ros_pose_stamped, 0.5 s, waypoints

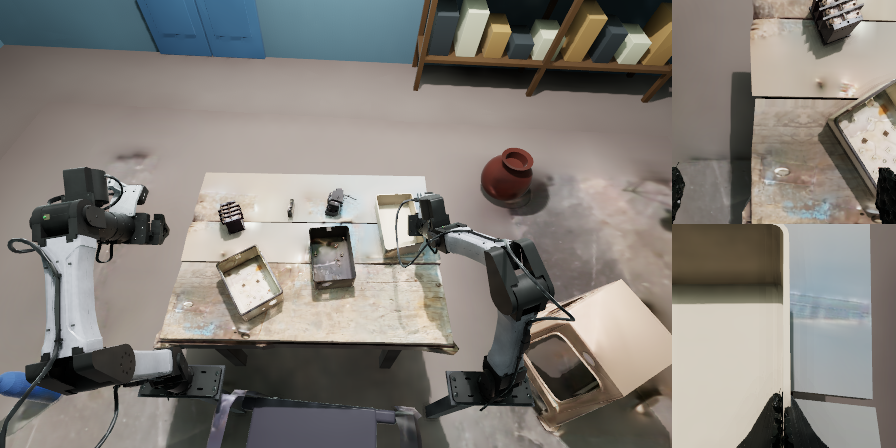R 487 -253 50, 70 9 -71, 10 -99 -3, 3. L 275 445 300, 47 -1 -88, 0 -100 1, 94. Camera -144 -11 990, 54 2 -84, 2 -100 0
right_pose: {position: {x: 0.4873, y: -0.2533, z: 0.0500}, orientation: {x: -0.924, y: -0.038, z: -0.378, w: 0.034}}
right_gripper: {position: 0.0030}
left_pose: {position: {x: 0.2751, y: 0.4453, z: 0.3000}, orientation: {x: 0.971, y: 0.002, z: 0.240, w: 0.005}}
left_gripper: {position: 0.0940}

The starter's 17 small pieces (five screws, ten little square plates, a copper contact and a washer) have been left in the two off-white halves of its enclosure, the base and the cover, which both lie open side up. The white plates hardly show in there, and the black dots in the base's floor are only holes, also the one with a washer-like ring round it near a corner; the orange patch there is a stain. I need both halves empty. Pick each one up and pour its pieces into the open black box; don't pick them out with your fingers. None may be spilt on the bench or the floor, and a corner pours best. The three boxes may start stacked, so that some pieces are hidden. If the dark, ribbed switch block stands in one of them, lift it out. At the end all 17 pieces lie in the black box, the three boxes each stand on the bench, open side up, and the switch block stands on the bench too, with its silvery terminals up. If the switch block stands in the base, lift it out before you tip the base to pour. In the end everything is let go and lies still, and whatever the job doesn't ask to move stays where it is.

right_pose: {position: {x: 0.4890, y: -0.2685, z: 0.0472}, orientation: {x: -0.922, y: -0.008, z: -0.386, w: 0.001}}
right_gripper: {position: 0.0000}
left_pose: {position: {x: 0.2750, y: 0.4452, z: 0.3001}, orientation: {x: 0.971, y: 0.002, z: 0.240, w: 0.005}}
